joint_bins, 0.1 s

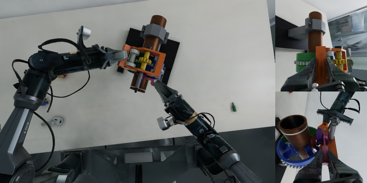R joints 28 89 -23 -15 -58 -83, 324 -81 239, 76 64 -3, 1 4 100, 11. L joints -13 113 -86 -72 59 27, 429 32 241, 22 -86 -45, -17 -49 85, 20. Camera 296 -17 696, 2 1 -100, -5 -100 -1

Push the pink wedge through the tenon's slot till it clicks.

128 128 127 129 128 128 0 128 128 128 128 128 128 0
